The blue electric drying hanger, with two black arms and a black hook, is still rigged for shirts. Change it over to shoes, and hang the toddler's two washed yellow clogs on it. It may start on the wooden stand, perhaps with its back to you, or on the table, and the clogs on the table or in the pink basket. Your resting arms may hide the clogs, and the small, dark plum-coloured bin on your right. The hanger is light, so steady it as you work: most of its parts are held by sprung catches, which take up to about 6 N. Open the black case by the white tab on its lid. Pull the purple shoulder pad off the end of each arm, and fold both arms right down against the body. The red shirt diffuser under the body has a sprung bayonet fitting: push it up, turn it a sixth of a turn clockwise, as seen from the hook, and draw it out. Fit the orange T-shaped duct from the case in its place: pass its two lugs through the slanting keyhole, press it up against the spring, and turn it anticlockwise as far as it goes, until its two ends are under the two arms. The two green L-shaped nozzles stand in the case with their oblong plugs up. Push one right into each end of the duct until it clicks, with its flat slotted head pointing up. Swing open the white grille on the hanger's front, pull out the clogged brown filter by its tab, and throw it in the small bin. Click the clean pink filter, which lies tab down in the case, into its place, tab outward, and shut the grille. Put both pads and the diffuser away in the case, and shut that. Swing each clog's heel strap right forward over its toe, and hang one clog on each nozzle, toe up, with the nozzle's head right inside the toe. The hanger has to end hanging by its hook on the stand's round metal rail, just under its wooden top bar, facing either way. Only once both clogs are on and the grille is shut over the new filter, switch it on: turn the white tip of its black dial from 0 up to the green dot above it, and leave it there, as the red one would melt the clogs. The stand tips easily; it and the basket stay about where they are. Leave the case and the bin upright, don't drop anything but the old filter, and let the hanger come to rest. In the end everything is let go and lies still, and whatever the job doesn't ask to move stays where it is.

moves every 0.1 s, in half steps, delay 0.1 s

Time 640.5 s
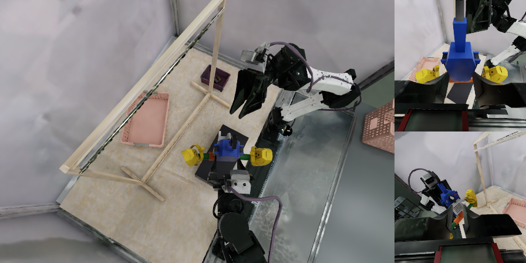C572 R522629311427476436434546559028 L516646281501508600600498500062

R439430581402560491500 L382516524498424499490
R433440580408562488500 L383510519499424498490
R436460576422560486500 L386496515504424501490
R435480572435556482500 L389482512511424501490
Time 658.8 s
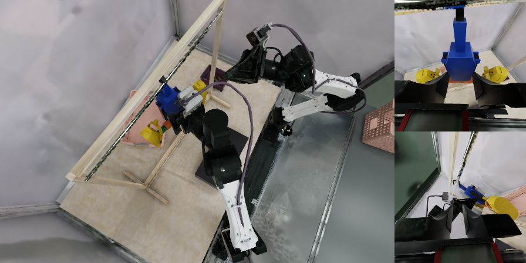C572 R517621338406466502470586540028 L477642319432517571572501569062

L498490494
L498492494
L498492494
L498492494
L498494494502496499490
L498496494502492499490
L500498494502490499490
L500502494502486499490
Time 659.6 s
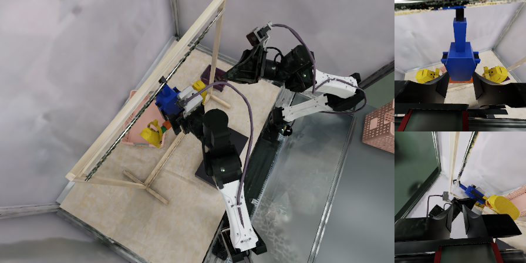C572 R517621338406466501469586540028 L476642319430517569571501571062

L500506494501484498490
L498510494501482498490
L496514495501480498490
L497520497499482498490
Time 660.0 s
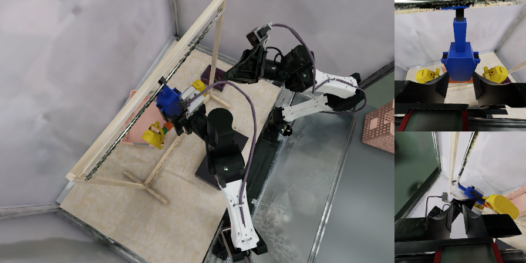C572 R517621338406466502469586540028 L477642318426516565566501575062

L496526499499484498490
L496534501495490497490
L498534501493492496490
L499524498495496497490
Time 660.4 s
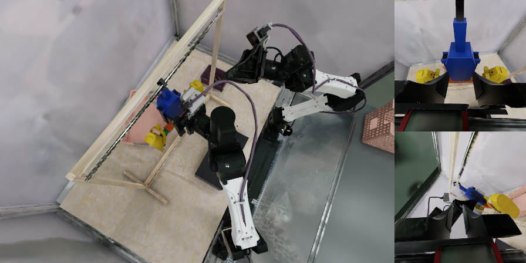C572 R517621338406466502469586540028 L477645318423517561562501578062

L499520498495496497490
L499526498491498496490
L501528496491498496490
L501530496489498497490
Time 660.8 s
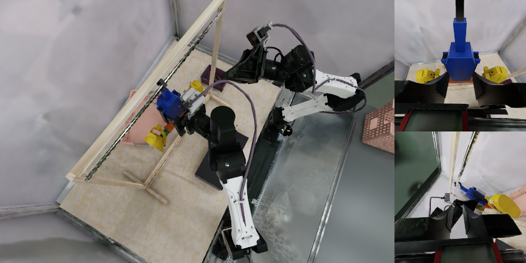C572 R517621338406466502469586540028 L477645318423516561562501578062

L501528496489498497490
L501528496489498497490
L501528496489498497490
L501530496489498497490
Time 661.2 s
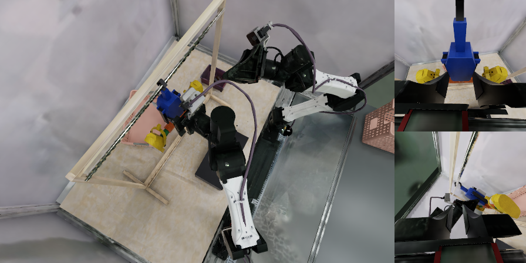C572 R517621338406466502469586540028 L477645318422516561562500579062

L501528496489498497490
L501528496489498497490
L501528496489498497490
L501528496489498497490
L501528496489498497490
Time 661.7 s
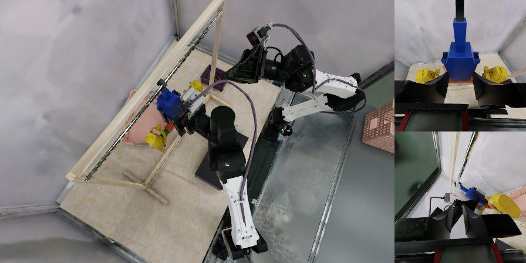C572 R517621338406466502469586540028 L477645318422516561562500579062

L501528496489498497490
L501528496489498497490
L499526496491500496490
L499526496491500496490
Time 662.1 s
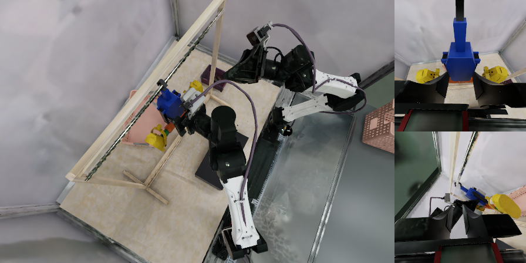C572 R517621338406466502469586540028 L477645318422516560561501579062

L499526496491500496490
L499526498491500496490
L499526498491500496490
L499526498491500496490
L499526496491500496490
L499526498489500497490
L499526496491500496490
L498524499491500496490
L498524499491500496490
L498524499491500496490
L499524498491500496490
L499524498491500496490
L499524498491500496490
L498524499489500497490
L498524499489500497490
L499524498489500497490
L500524500489500497490
L500524500489500497490
L499524498489500497490
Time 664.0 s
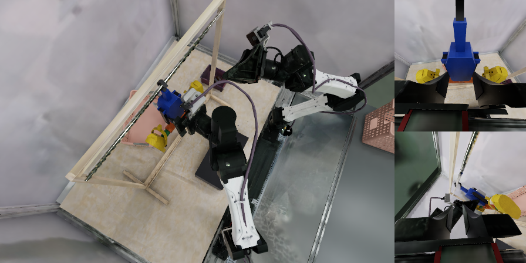C572 R517621338406466502469586540028 L477645318422517560561500579062

L499522498489500497490
L499524498489500497525
L499524498489500497525
L499522498489500497524
L500522500489502499500
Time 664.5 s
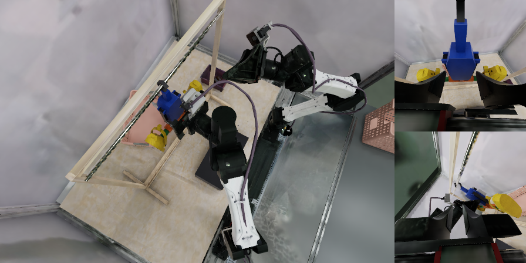C572 R517621338406466502469586540028 L477645318422517560561500579085

L500522500489502499500
L500524500489502499500
L500526500487502497500
L506528498485502498500
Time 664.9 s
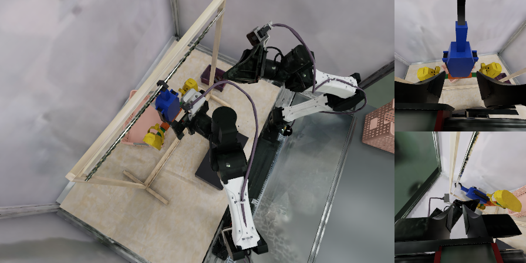C572 R517621338406466502469586540028 L477644318422515560561498579086

L511530495485502498500
L523526485487502497500
L534520474489502499500
L554518461489502499500
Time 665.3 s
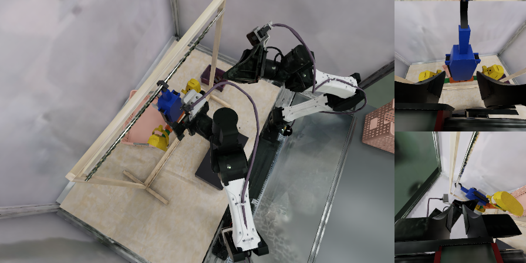C572 R517621338406466502469586540028 L479643316421514560560497580086

L562516452489502499500
L561518444489500499500
L554524440485498498500
L543536445481498497500
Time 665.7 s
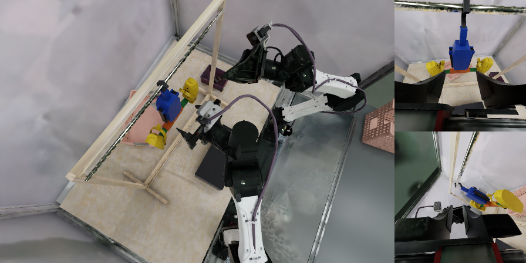C572 R517621338406466502469586540028 L489637307422510562562492578086

L535544455477498498500
L528556465472498497500
L524562473468498498500
L521562480468500498500
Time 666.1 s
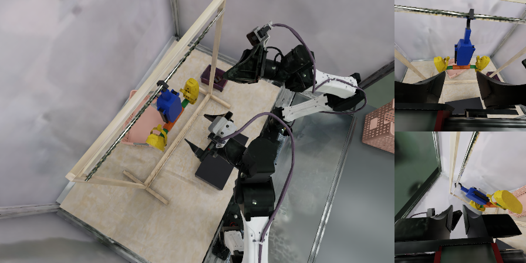C572 R517621338406466502469586540028 L494634299422508562561489579086

L517562485469500500500
L515560488469500500500
L511558495471500500500
L512558497471502500500
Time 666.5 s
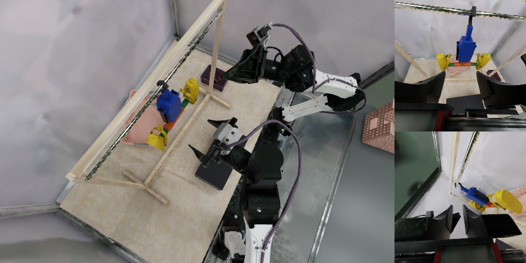C572 R517621338406466502469586540028 L497634295421509561560490579086

L512556497471502502500
L513554494471502502500
L513554494471502502500
L508554500471502502500
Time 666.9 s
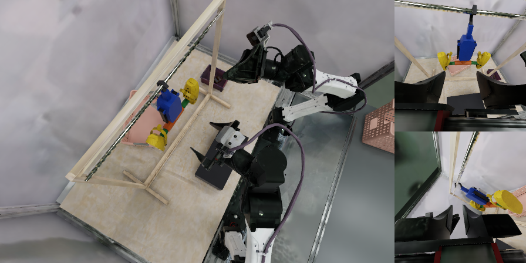C572 R517621338406466502469586540028 L498634293421509561560489579086

L505556505469502502500
L505558509469502502500
L505558511469502502500
L505558511469502502500
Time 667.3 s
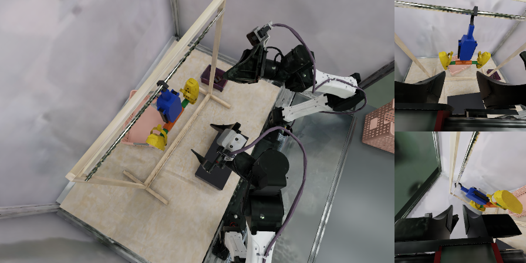C572 R517621338406466502469586540028 L498634292421509561560489580086

L505558511471502502500
L506558513471504502500
L506556513471504502500
L506554513471504502500
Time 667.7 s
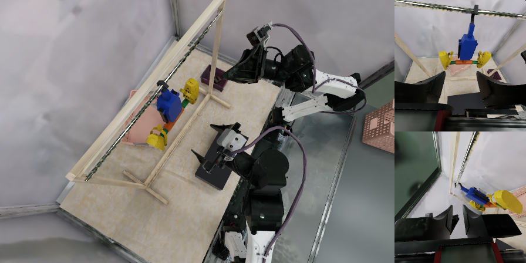C572 R517621338406466502469586540028 L498635292421510560559490580086

L505552511471504502500
L505552511471504502500
L505552511471504502500
L505552511471504502500
L505550511471504502500
L506548513473504501500
L506542513477504500500
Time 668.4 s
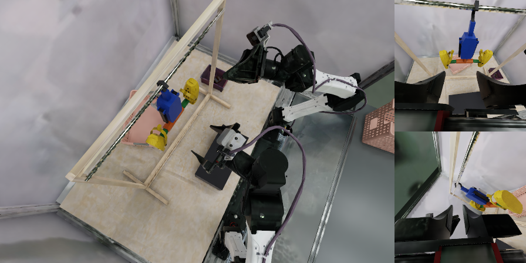C572 R517621338406466502469586540028 L498637292421512560559493580086

L506536513482504501500
L505532511484504500500
L505530511485504500500
L505530511485504500500
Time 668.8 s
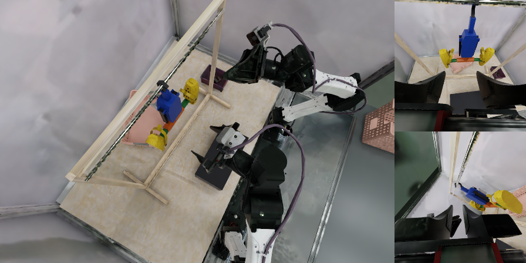C572 R517621338406466502469586540028 L498638292421513560559494580086

L505530511485504500500
L505530511485504500500
L505530511485504500500
L505528511485504500500
L503524512488502501500
L502516508492502500500
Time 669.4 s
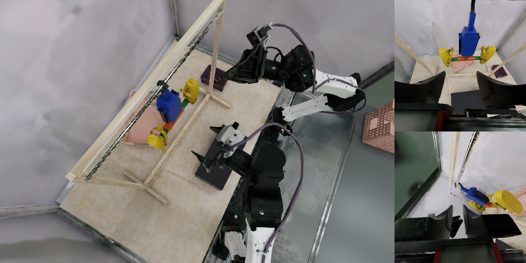C572 R517621338406466502469586540028 L498640293421515560560498580086

L503508503
hold
hold
hold
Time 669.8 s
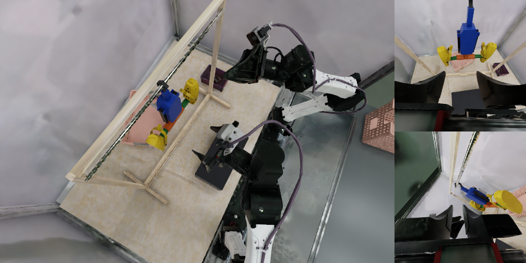C572 R517621338406466502469586540028 L499641293422517560561499580086

hold
hold
hold
hold
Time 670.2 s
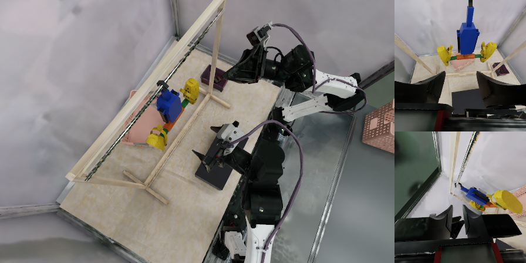C572 R517621338406466502469586540028 L499641293422517560561500580086

hold
hold
hold
hold
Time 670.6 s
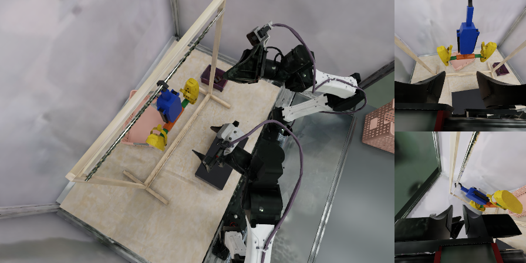C572 R517621338406466502469586540028 L499642293422517560561500579086

hold
hold
hold
hold
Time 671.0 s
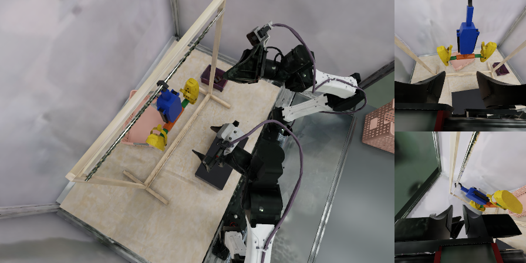C572 R517621338406466502469586540028 L499642293422517560561500579086

hold
hold
hold
hold
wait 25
done
